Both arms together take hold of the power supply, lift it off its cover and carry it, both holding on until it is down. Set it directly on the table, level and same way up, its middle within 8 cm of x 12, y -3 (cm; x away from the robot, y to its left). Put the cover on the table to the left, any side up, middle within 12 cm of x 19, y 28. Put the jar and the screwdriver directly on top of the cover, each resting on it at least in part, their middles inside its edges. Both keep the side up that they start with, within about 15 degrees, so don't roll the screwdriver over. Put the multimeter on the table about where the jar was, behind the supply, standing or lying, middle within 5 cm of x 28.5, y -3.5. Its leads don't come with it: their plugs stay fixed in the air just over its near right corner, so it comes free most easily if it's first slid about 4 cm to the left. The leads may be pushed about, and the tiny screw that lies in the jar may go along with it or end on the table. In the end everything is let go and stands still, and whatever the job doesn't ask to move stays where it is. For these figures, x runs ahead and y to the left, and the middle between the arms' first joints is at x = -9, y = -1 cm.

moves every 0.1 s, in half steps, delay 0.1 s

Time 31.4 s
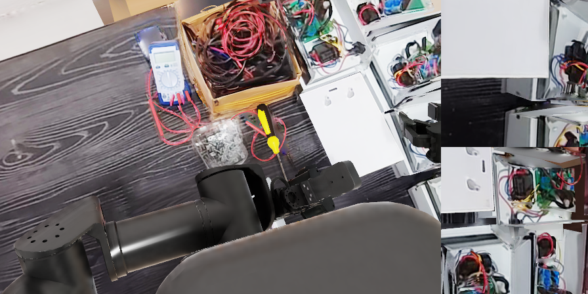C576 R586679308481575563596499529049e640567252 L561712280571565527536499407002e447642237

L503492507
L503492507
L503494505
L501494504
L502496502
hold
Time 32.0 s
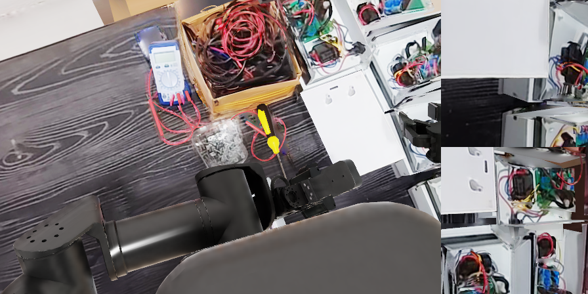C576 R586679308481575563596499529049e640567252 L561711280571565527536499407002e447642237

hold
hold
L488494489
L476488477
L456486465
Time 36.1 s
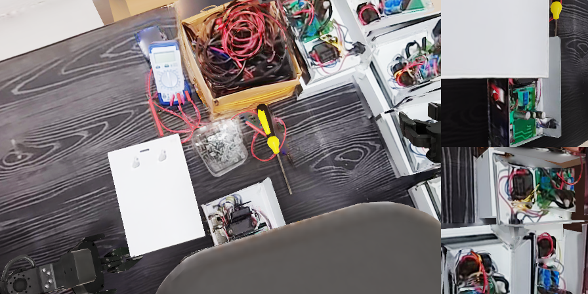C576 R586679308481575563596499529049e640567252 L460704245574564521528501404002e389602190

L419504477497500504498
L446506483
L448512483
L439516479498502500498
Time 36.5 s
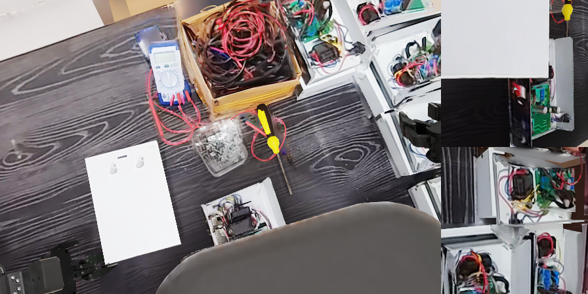C576 R586679308481575563596499529049e640567252 L448704241574564520526501403002e389599188

L439520479
L454536485
L464552487
L476542487
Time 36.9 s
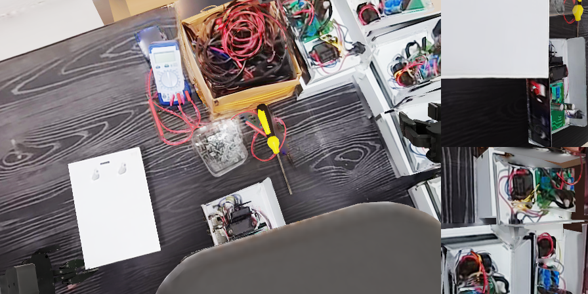C576 R586679308481575563596499529049e640567252 L439709239574564519525501403002e389602189

L487538491
L497538495
L497542493e516540503
L495532493e515532497
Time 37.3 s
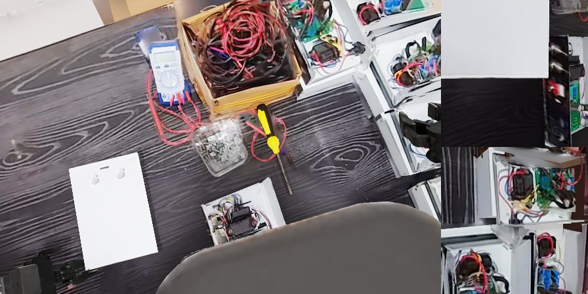C576 R586679308481575563596499529049e640567252 L437716238574564519524500403002e392609192

L495526495
L497522495
L497520495
L497518495
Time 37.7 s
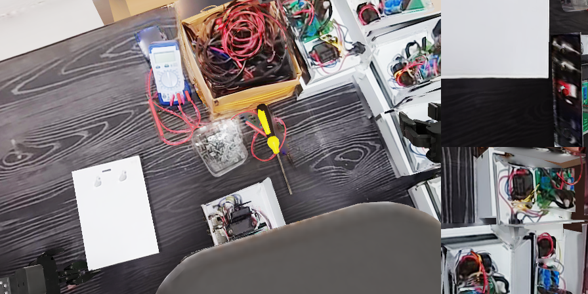C576 R586679308481575563596499529049e640567252 L437721238574564519525500403002e394614192

L497514495
L497514495
L496516497
L497512495498500500524
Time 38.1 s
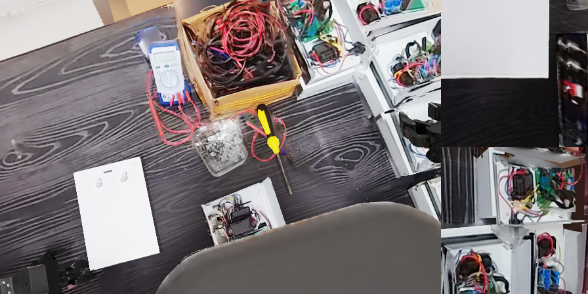C576 R586679308481575563596499529049e640567252 L437724238574564519525500403002e395616193

L497506495498500500524
L495504495498498502519
L495504495498498502506
L495504493
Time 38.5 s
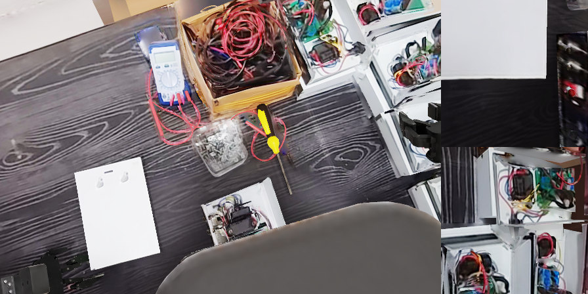C576 R586679308481575563596499529049e640567252 L437724238575564519525500403024e396617194

L497504493
L499502496
hold
hold
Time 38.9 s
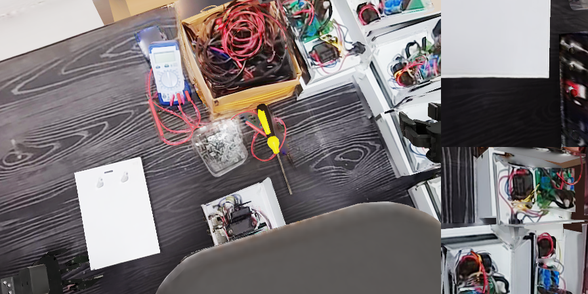C576 R586679308481575563596499529049e640567252 L436724238574564519525500403025e395617194

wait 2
L486490497
L473478492
L453460488
L445448491
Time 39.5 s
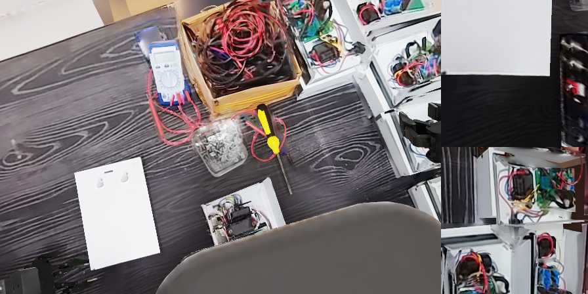C576 R586679308481575563596499529049e640567252 L433722236574564519525499403025e394614192

L460440508498488502500
L481434523495476503500
L504428531493470505500
L513428537491466504500
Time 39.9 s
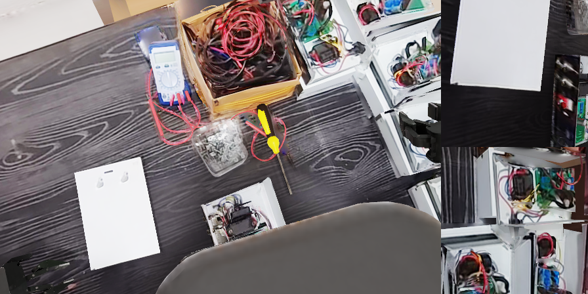C576 R586679308481575563596499529049e640567252 L425710237570567525537496407025e390602187

L530442543491466502500
L540460543491466502500
L554478546491466502500
L560490547491466504500
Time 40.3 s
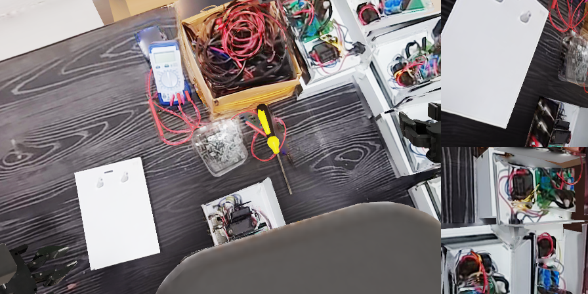C576 R586679308481575563596499529049e640567252 L430702245559572537561491421025e388590182

L566496546491470502500
L568500547493470503500
L550498535496480501500
L550498535496482501500
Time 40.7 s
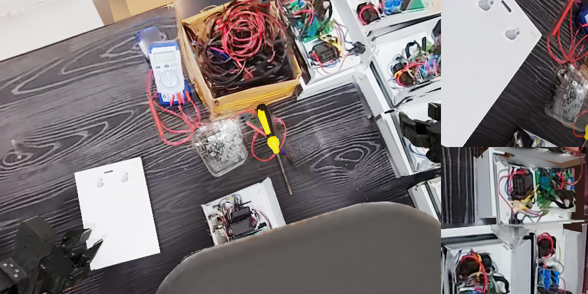C576 R586679308481575563596499529049e640567252 L441702253547576544578488438025e388592183

L550504545493472503500
L550500535496482499500
L548500534496482501500
L548506543493472505500
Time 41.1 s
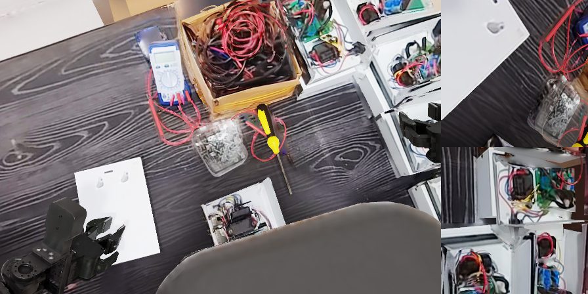C576 R586679308481575563596499529049e640567252 L450704259538580547587486453025e389598188

L550498537498480502500
L546500536498480502500
L551506541493472505500
L550500537496482501500e524558523
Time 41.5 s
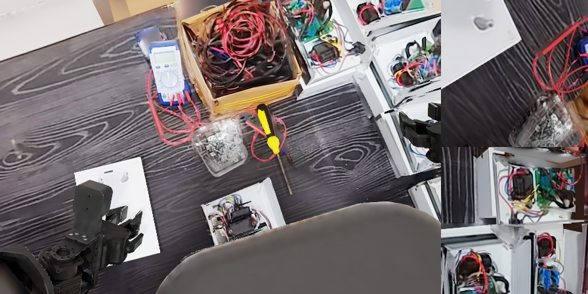C576 R586679308481575563596499529049e640567252 L459705265526583549595487471025e391607193

L545500538496480501513e531560521
L547508538491470502513
L547504532494480501509
L542506533495478503517
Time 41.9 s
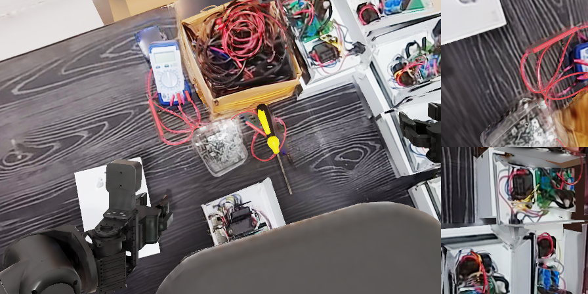C576 R586679308481575563596499529049e640567252 L469706272517586548598488488035e398621200

L547510540493470505515
L549504532494480499511
L540506533494478501517
L545510542493470505515
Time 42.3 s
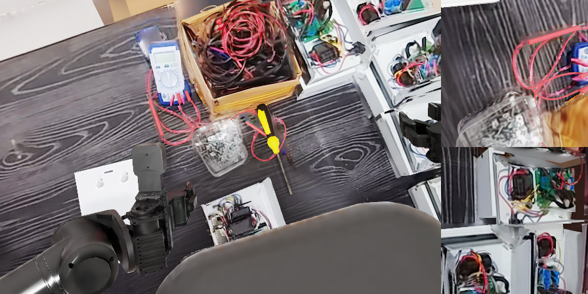C576 R586679308481575563596499529049e640567252 L477708278507589545599490505052e407631207

L547504532496478501511
L543506531493478503518e565546521
L547510538491470504516e584552527
L547506530494478499511
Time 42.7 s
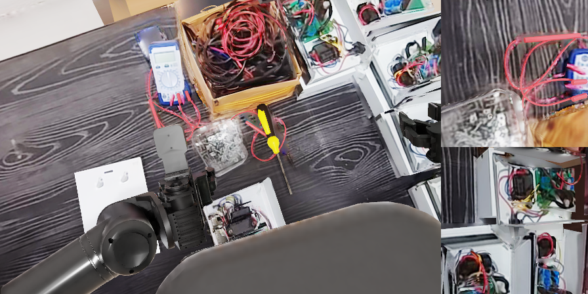C576 R586679308481575563596499529049e640567252 L485709285496591541597494524073e419640213

L537508528494480501517
L533510529493476505515
L543504529494478501511
L522504523498486502500
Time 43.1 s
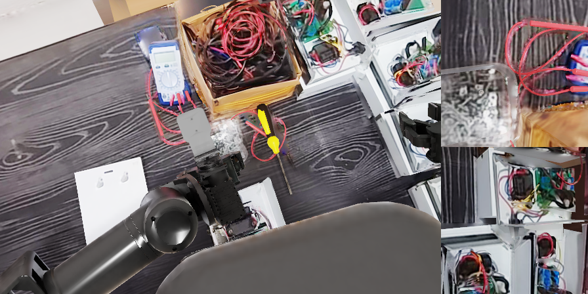C576 R586679308481575563596499529049e640567252 L494711290489593535592497539092e433647218

L516502520498488502511
L514502519497488504510
L518500520498490502508
L513500517500492502500
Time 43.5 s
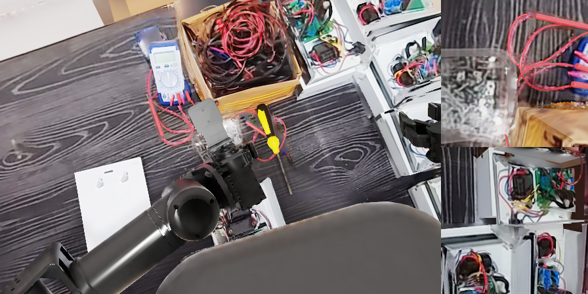C576 R586679308481575563596499529049e640567252 L499712293485594531589499546102e441649221

L509500514500492502500
L510500512500492502500
L509500514500492500500e512494523
L509498514498492500500e509492524
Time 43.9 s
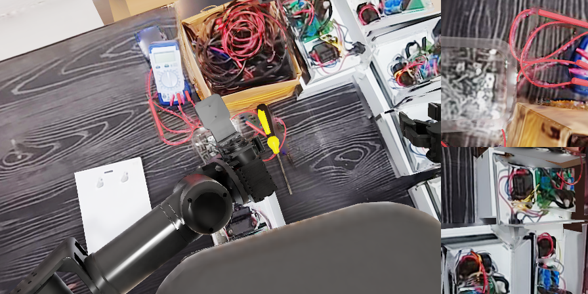C576 R586679308481575563596499529049e640567252 L501712294483594529586500551103e445649223

L505498513
L502498509
L499500504
L499498504
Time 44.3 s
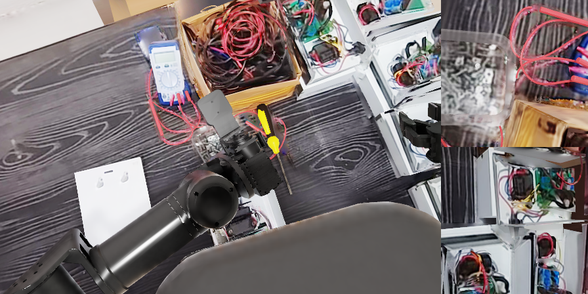C576 R586679308481575563596499529049e640567252 L502712296482594528585501553103e446648226

L499498504
L499498504
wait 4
L496512507500502500500
L493524513
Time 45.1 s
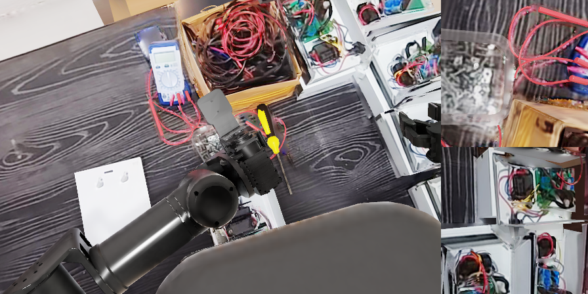C576 R586679308481575563596499529049e640567252 L502713296482594528585500553103e447648226

L488544518500504502500
L487558524500506502500
L484558519
L485552515
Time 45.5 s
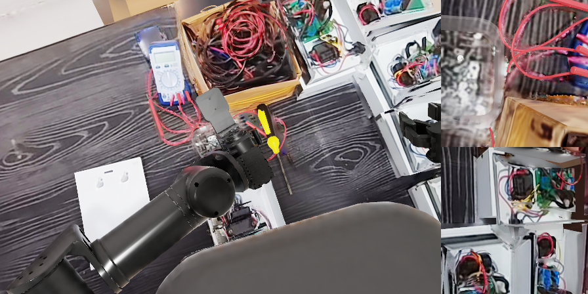C576 R586679308481575563596499529049e640567252 L500722300483594529586500551103e448648228

L489546512
L489542512
L492532509
L493524507e503494515
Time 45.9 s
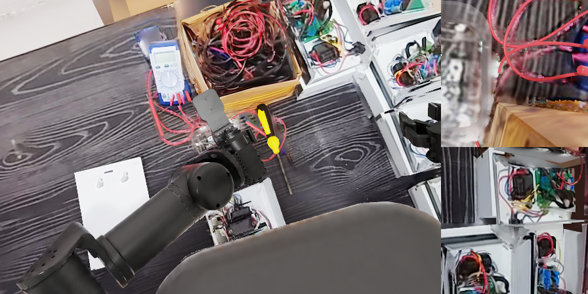C576 R586679308481575563596499529049e640567252 L498731303482594529586501551103e451647230

L497512504500500500464e500494512
L497504504502502500464
L500502500500502500471
L498502498500500500485
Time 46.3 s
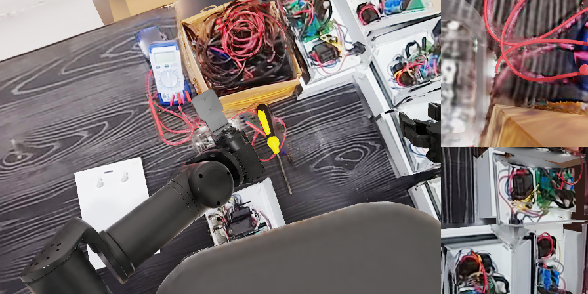C576 R586679308481575563596499529049e640567252 L498733304483594529586500550083e451646232

L498502498500500500485
L498502498500500500485
L498488498
L498474498
L504456501
L507444506
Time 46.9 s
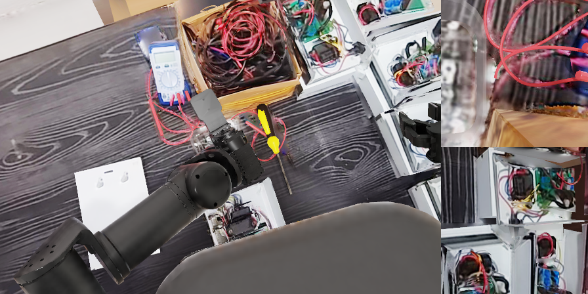C576 R586679308481575563596499529049e640567252 L497731303482594529586501550083e450646232

L504452509
L502464509
L501480504
L503490505
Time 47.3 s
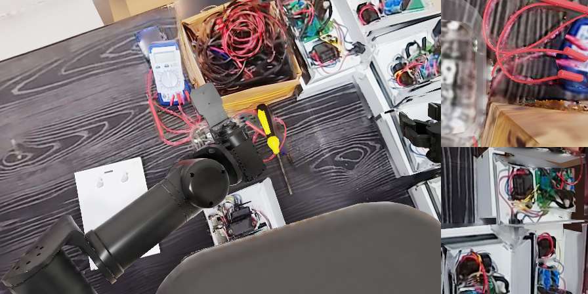C576 R586679308481575563596499529049e640567252 L497723303482594529586501550083e447646231

L503494505
L501494504
L501494504
L501494504
L501496504
hold
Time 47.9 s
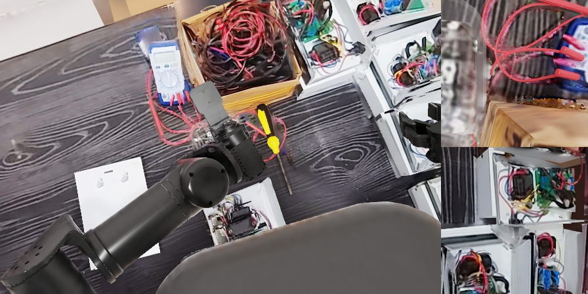C576 R586679308481575563596499529049e640567252 L498722304482594529586501550083e446646231

hold
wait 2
L492490488500502500490
L484482476500504500490
L472474459500506500490
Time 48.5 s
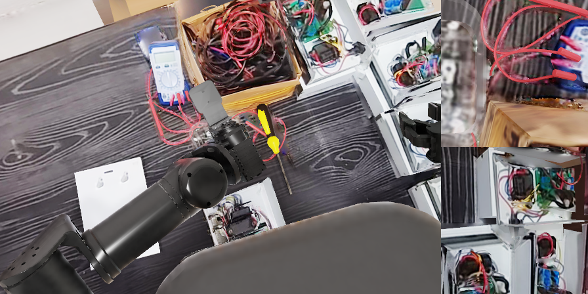C576 R586679308481575563596499529049e640567252 L497720303483594530587501549083e444645231

L465468450498508500490
L467470452498508500490
L457476463500508500490
L446484464500510498490
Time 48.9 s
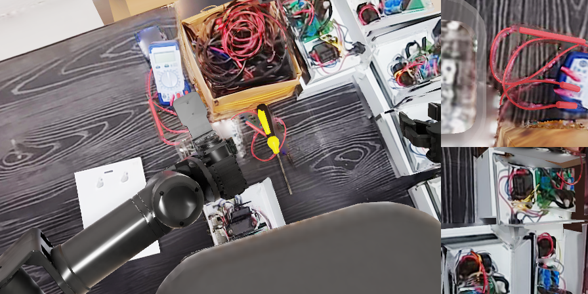C576 R586679308481575563596499529049e640567252 L490714295484594530589501545083e433644225

L433486466500510500490
L460490477
R492506500 L458496485500504500490
R484512501 L444500484500508498490
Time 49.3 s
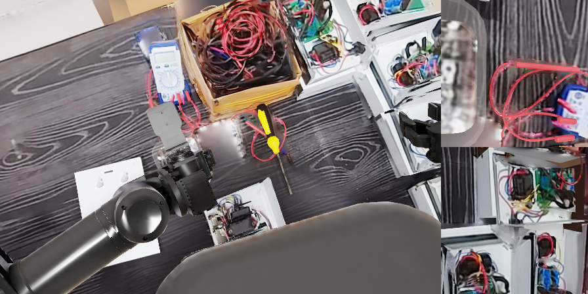C576 R586679308481575563596499529049e640567252 L480711290485594531591501540083e423641220

R478514500 L422504484500508500490
R485508501 L451502490
R473516501 L451498492500504502490
R459528500 L441498488500508500490
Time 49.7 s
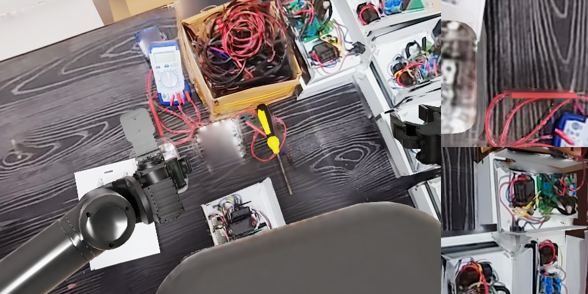C576 R582682308481575563596499529049e641573252 L468712287488594531594500535083e413635215

R447532499 L421500488500508502490
R465520501 L448498494
R458520504 L453498492500504500490
R446530503 L445500489500506498490
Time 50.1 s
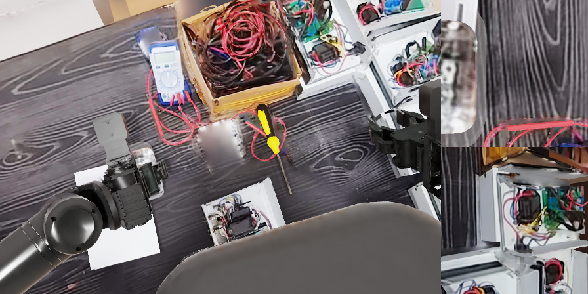C576 R574687307482575563596499529049e642586249 L457712285489594532595501531083e405629211

R432536502 L425500487500506502490
R458522506 L454498495
R458522506 L468502498502502500490
R450530504 L470508496502504500490
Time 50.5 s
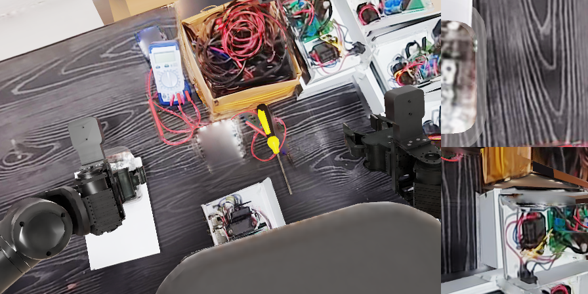C576 R564693307481575563596499529049e640601245 L447712283491594532596500527084e400623207

R435536499 L455512489500504502490
R457524501 L471510492
R457524501 L485512495
R449532502 L496518499
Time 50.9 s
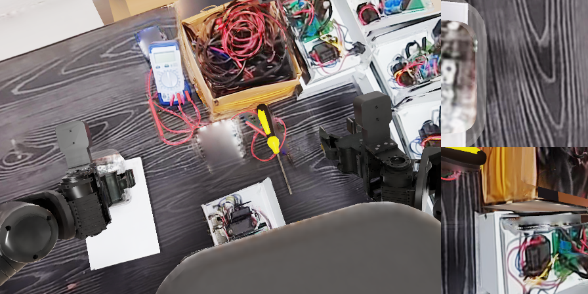C576 R554699307481575563596499529049e635615243 L441713282491594533597500525084e398621206

R433540497 L496522497
R457524499 L497518495
R457524499 L499514494
R453530503 L499512496
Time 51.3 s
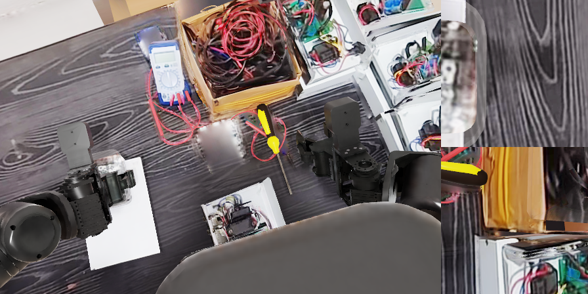C576 R545705306481575563596500529049e629625243 L441716283491594533597500525084e399622206

R444534497e454554486 L499512496
R461524500e464538487 L499510496
R469520500 L499508496500500500522
R473518501 L499506496498500500522
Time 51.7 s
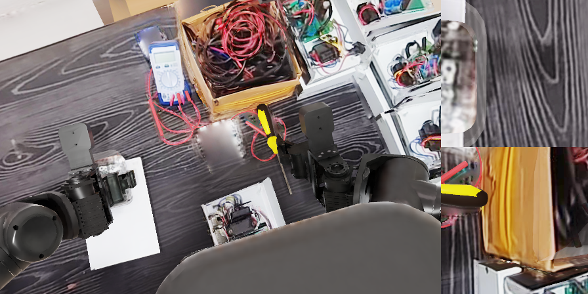C576 R536711306481575564596499529049e620635241 L441717283491594533597500525084e399623206

R474514499 L499504496498500500518
R480512500 L497504495500500500506
R484510501 L496502497
R486508499 L499504496
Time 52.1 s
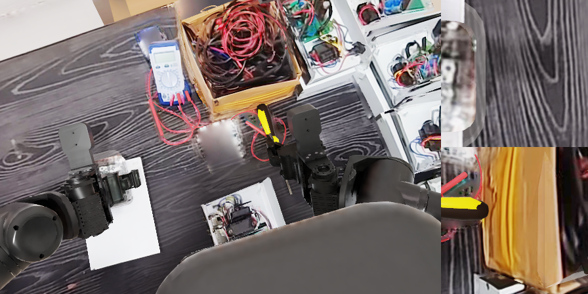C576 R532713306481575563596499529049e616638241 L441717283492594533597500525104e400623206

R492506500 L501502496
R492506500 L501502496
R490506500 L501502496
R488508500
